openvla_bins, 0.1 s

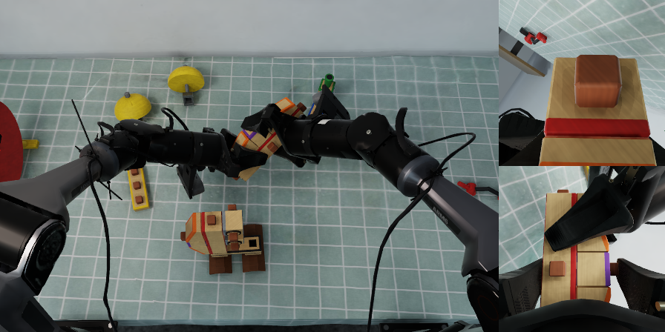R 25 -54 765, -68 -8 73, -61 -49 -62, 74. L 10 -21 786, 88 6 47, -38 -51 77, 32. Camera 852, 0 -40 -92

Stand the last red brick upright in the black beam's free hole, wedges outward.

128 128 128 128 128 128 87 128 128 128 128 128 128 0
